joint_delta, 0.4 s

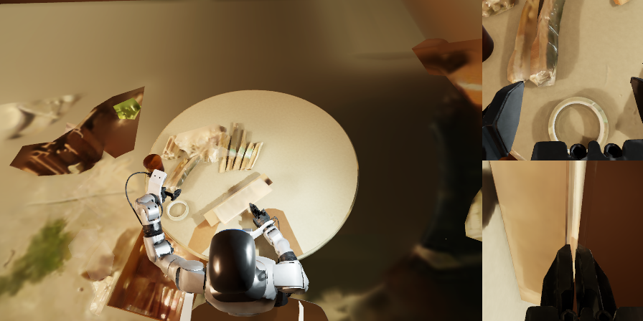R joints -5 -13 20 9 -79 -13 -10, 331 -45 75, 85 53 -6, 3 6 100, 3. L joints -38 52 12 12 2 63 -63, 374 282 167, 73 -30 -62, -35 -94 4, 84. Camera -164 -21 1171, 55 1 -83, -1 -100 -2

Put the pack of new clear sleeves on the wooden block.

R492511502494497508492497
